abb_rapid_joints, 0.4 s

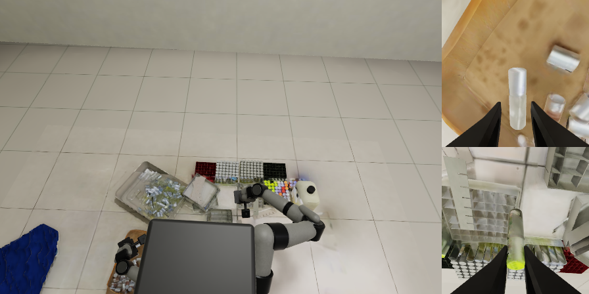R joints -40 52 -61 -109 -76 -38 -50, 403 -128 164, 26 4 -97, -13 99 0, 16. L joints 43 -6 65 -119 -53 -33 -77, 140 450 39, 30 3 -95, -78 -57 -26, 31. Camera -159 -18 1471, 57 2 -82, 5 -100 2
T_ROB_R: MoveAbsJ [-39.5,51.5,-61.4,-108.6,-76.3,-38.3,-50.5], vmax, fine, tool0;
T_ROB_R: g_MoveTo 16.5;
T_ROB_L: MoveAbsJ [42.6,-5.8,65.3,-119.5,-53.5,-33.2,-76.8], vmax, fine, tool0;
T_ROB_L: g_MoveTo 30.6;

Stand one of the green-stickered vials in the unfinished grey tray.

T_ROB_R: MoveAbsJ [-39.6,46.0,-63.3,-109.9,-76.1,-39.0,-55.4], vmax, fine, tool0;
T_ROB_R: g_MoveTo 10.4;
T_ROB_L: g_MoveTo 32.2;
